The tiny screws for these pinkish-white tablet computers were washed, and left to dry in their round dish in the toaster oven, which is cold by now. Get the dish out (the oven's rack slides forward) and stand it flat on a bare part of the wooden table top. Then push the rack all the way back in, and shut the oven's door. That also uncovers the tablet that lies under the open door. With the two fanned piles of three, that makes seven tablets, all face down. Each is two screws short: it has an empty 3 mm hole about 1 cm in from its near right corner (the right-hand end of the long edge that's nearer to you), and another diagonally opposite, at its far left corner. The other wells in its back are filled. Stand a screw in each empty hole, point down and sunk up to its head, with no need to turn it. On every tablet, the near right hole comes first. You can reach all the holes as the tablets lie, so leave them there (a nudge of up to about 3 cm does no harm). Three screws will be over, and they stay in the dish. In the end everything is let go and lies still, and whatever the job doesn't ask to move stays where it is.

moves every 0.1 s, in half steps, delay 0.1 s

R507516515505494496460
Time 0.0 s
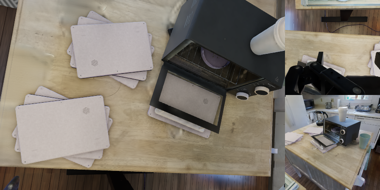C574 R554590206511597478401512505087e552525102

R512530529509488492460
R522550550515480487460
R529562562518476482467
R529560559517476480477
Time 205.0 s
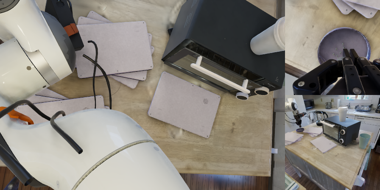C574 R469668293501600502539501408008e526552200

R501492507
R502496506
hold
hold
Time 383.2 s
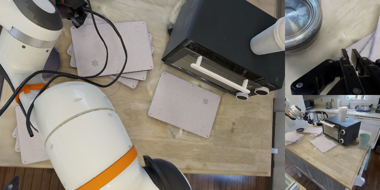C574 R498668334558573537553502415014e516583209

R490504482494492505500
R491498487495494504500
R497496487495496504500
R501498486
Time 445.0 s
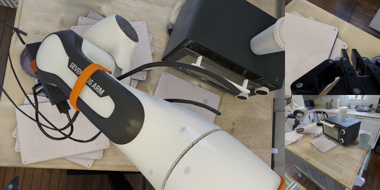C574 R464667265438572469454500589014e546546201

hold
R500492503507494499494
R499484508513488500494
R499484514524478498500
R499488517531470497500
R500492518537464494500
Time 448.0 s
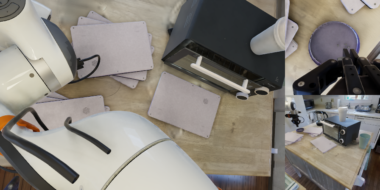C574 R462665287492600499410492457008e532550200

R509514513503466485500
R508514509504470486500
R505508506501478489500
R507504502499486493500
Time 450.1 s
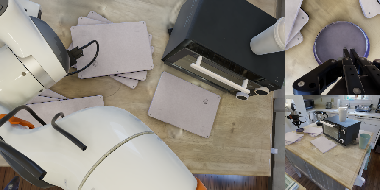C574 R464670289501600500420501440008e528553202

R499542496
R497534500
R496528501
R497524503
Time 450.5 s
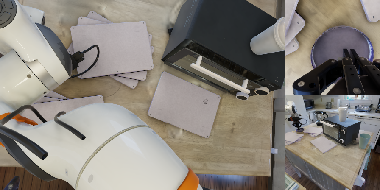C574 R464677287501600498420500440008e528556203

R497522503
R497518503
R497516503
R495514504506500500500
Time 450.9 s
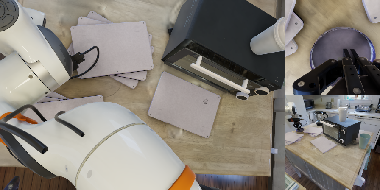C574 R464679287501600498420499440008e528557204

R495514504506500500500
R495514504506500500500
R497514505506500500500
R497512505506500500500
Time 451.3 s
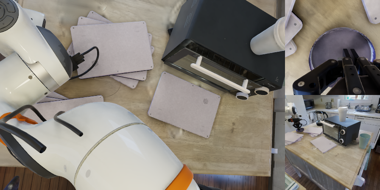C574 R464679287501600498420499440008e528557204

R498512507507500502500
R495512507507500502500
R495512507507500502500
R498512504
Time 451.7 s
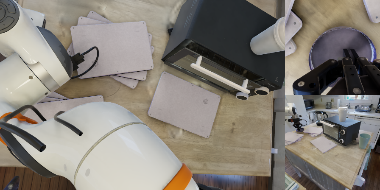C574 R464680287500600499420499440008e527557204

R500508500
R502504499
hold
hold
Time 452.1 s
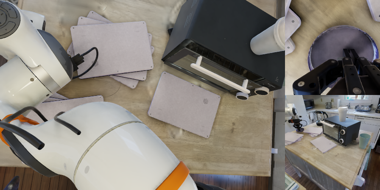C574 R464681288500600501420500440008e527558204

R503500497
R503502497
R503502497
R503502497
R503502497
R503502497
R503502497
R503502497
R503502497
R502502496
R502502496
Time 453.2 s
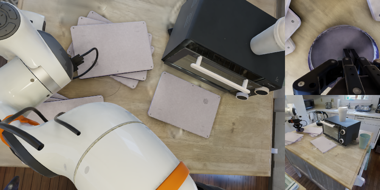C574 R464681288500600501420501440008e527558204

R502502496
R503502497
R503502497
R503502497
R503502497
R502502496499500498492
R503502497499500498492
R503502497499500498495
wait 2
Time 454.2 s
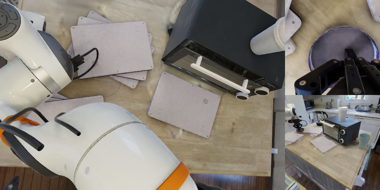C574 R464681288500600501420501440002e528557204

hold
R500474497
R500448497
R503422495497510505498
R500396494498522513498
R501408492494534521498
R501430486491542526498
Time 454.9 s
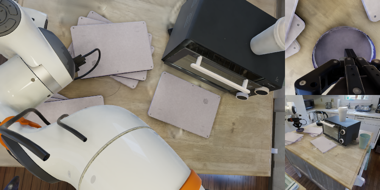C574 R465675288499600501417499445002e529554203

R503454482488546529498
R497470484488548532498
R494476490488548532498
R492476491488548532498
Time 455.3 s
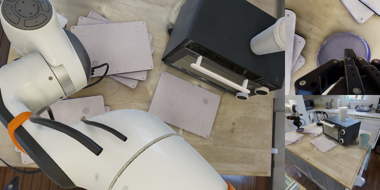C574 R468671285488599495407487466002e535549201

R489472493488548532498
R490468495486550530498
R490466495484550530498
R492466497484548530498
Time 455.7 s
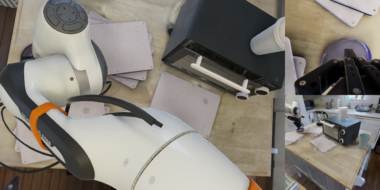C574 R469672282476597492404475487002e540548201

R492466499482548528498
R493466501481548527498
R493466501479548528498
R491466502478546527498
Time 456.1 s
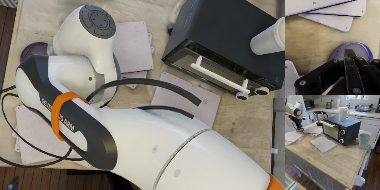C574 R470672279461591487409463517002e545547201

R493466504477546528498
R492468507475546526498
R492468507472546526498
R491470508471544525498
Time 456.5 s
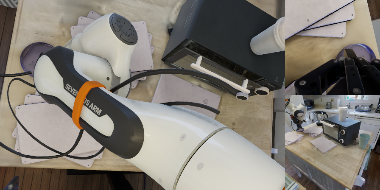C574 R472671277449584485419458542002e551547201

R491470508470542526498
R488472508467540526498
R488470508464540528498
R489470509462538527498
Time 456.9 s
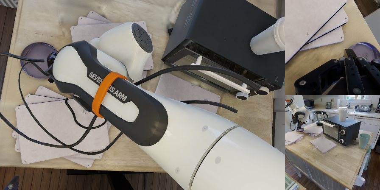C574 R473671275440578484432460561002e555547201

R491470511461538528498
R489468512461536528498
R489468512460536527498
R490468513458534528498
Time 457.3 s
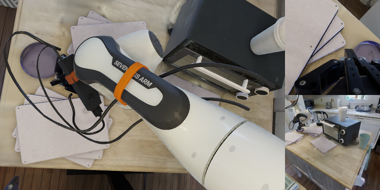C574 R475671272429567481450470581002e560549203

R489466515457532526498
R490466516457532526498
R490472519457530526498
R488478523461528525498
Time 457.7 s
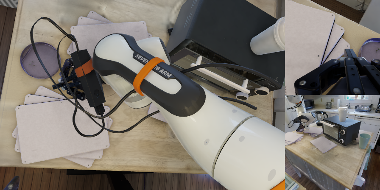C574 R476671269421557478465487593002e565552204

R488480529470524523498
R486484536482516518498
R484484540492512515498
R482482544498508513498
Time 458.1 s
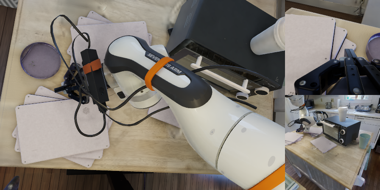C574 R477673267416549477474500596002e568555206

R482480544500508513498
R484478546502506511498
R484476546502506511498
R485474544503506510498
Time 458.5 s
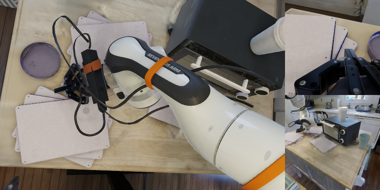C574 R476674266415547477475502597002e568557207

R485472544503506510498
R485472544503506510498
R485472544503506510498
R487476537502504509498
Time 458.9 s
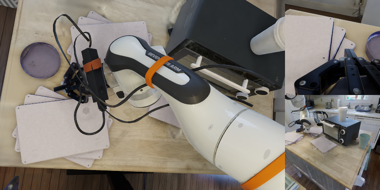C574 R476674267415547477475502597002e569558207

R491484526502502506498
R495492512
R495500504
hold
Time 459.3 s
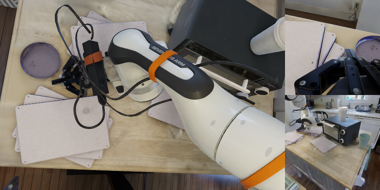C574 R475671272412544480477500597002e569559208

R499502496
hold
hold
hold
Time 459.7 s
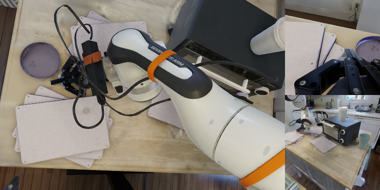C574 R474671272412543479477500597002e568559208

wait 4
R486502493
R468504488
R456510482
R451516479
R456520482
R466524487
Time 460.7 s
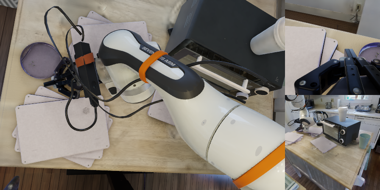C574 R469671271412543478476500597002e566559208

R474524491
R482522494
R487520498
R492520499
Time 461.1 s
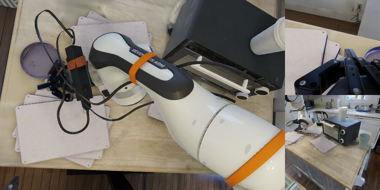C574 R465673269413543478475500597002e564560209

R496518501
R496518501
R497516503
R495514504
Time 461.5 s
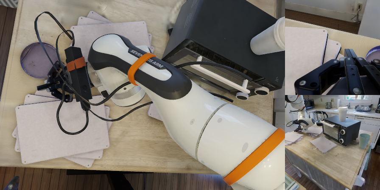C574 R464674268413543478475500597002e564561210

R495514504
R495512504
R495512504
R495512504
R497510503
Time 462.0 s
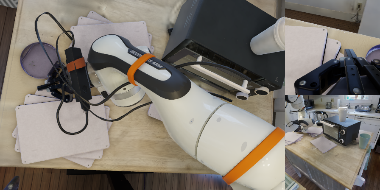C574 R464675268413543478476500597002e564562210

R496506501
hold
R500500500
hold
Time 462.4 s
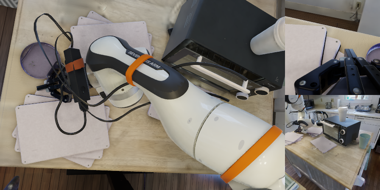C574 R464676268413544479477499597002e565563210

R501500502
hold
hold
hold
hold
hold
hold
R500502500
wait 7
R501502502
hold
hold
hold
hold
hold
R500502500
hold
hold
R502502499
R502504499
hold
hold
hold
hold
hold
hold
R502504499
hold
hold
hold
hold
R501502502
hold
hold
hold
R501502502500500500514
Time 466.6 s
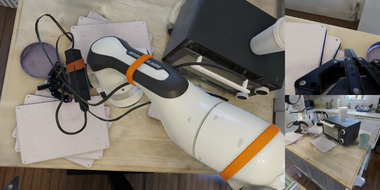C574 R464677268412544480477499597002e565563211

R501502502500500500512
R500500500500500500510
hold
R499498496
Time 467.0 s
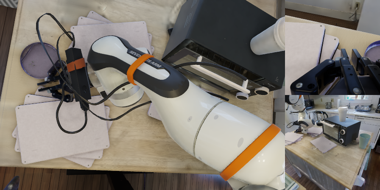C574 R464677269412544480477499597014e565563211

R499494496
R507482496501500492500
R514470498503500482500
R527462501507500468500
R540454500508500454500
R546452495508500445500
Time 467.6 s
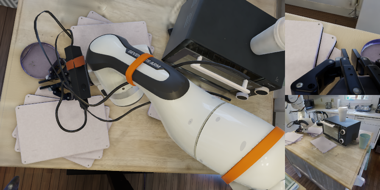C574 R466676271415549481477498597014e563560209

R553450491510502441500
R542460485508504454500
R531472481504504470500
R523484478500504484500
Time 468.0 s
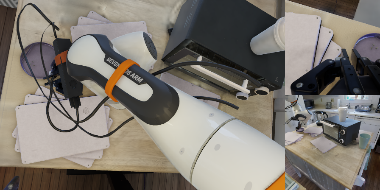C574 R470671273429568484476498597014e556549203

R521496479498504491500
R520502483498504494500
R515500484498504494500
R510494487
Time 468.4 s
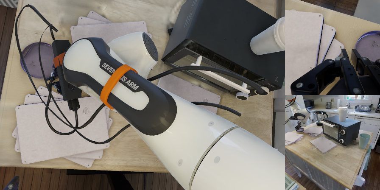C574 R472671272431571484476499597014e555546201

R505488490
R503488495
R500492497
hold
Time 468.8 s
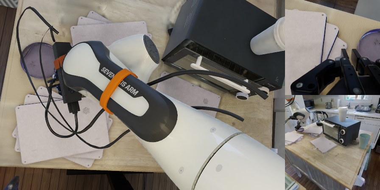C574 R473670271432572485477500597014e554545199

hold
R496504501
R497504503
R495502504
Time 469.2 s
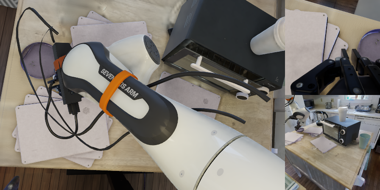C574 R473669270433572484477500597014e554544199

R495502504
R495502504
R495502504
R495502504
R497502503
R498502504
R498502504
R498500504
R497498505
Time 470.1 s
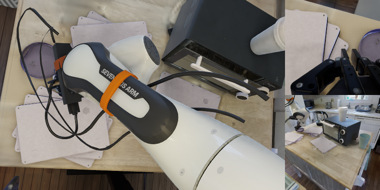C574 R473670270432572484478500597014e555544199

R498498504
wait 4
R499476498
R499452498
R492410497500498500540
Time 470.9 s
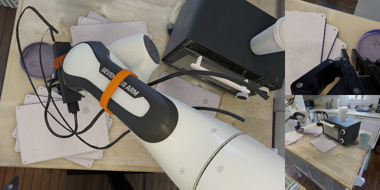C574 R473669271432572485478500597014e555545199

R488374489499498498540
R482348482496500498540
R478338474496500495540
R488380474496500495540
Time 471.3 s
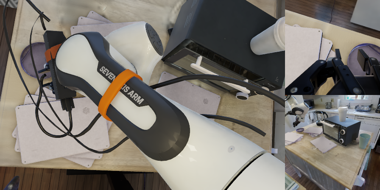C574 R470657273431571485477497597035e554540195

R498428473496502495540
R508470475495502497534
R512496474493502498525
R510502475492500499516
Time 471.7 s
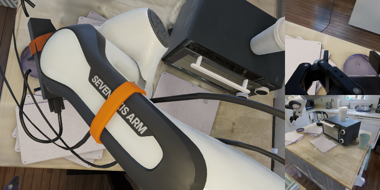C574 R467642273432572487477496597071e552533187

R509500477493502498507
R508496482494502500500
R505492488
R503490492
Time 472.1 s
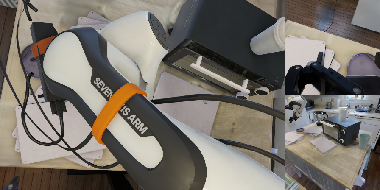C574 R468643270432572484477499597087e552533187

R502490496
R502494499
hold
hold
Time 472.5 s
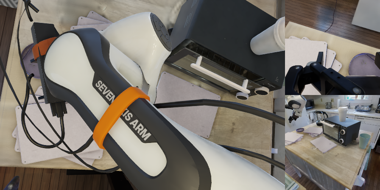C574 R468642269432572485477499597087e552532186

R498504501
R498504501
R497502503
R497502503
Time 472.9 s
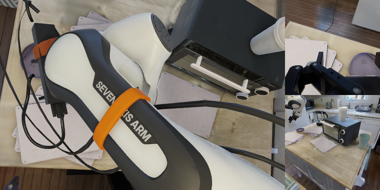C574 R468642269432572485478500597087e552532185

R497502503
R497502503
R497502503
R497502503
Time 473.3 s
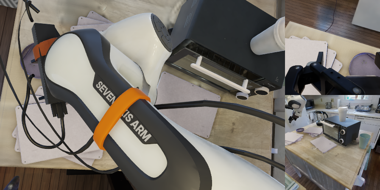C574 R468642269432572485478500597087e552532185

R497502503
R497502503
R498502504
R498502504
